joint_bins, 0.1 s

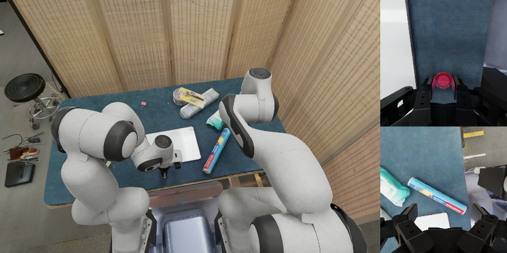R joints -1 -41 0 -153 -1 113 45, 337 -252 327, 3 -3 -100, -100 0 -3, 85. L joints 6 5 -27 -170 39 170 -24, 247 112 23, -2 8 -100, -99 -16 0, 27. Camera -193 -12 1140, 55 -2 -84, -2 -100 1

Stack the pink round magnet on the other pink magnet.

128 128 128 128 128 128 128 255 128 127 126 127 124 128 131 0
